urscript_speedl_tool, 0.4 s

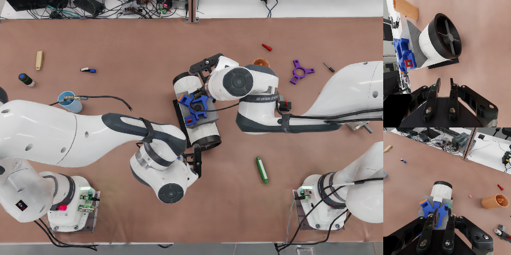R 53 773 448, -16 88 45, 89 -7 45, 29. L -67 908 260, -1 79 61, 2 61 -79, 27. Camera 1038, 0 94 35, 100 0 0

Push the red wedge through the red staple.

speedl(in_tool([0.024, 0.116, 0.012, 0.03, 0.01, -0.05]), a=5) # right
rq_move(169) # right
speedl(in_tool([0.000, 0.000, 0.000, 0.00, 0.00, 0.00]), a=5) # left
rq_move(172) # left
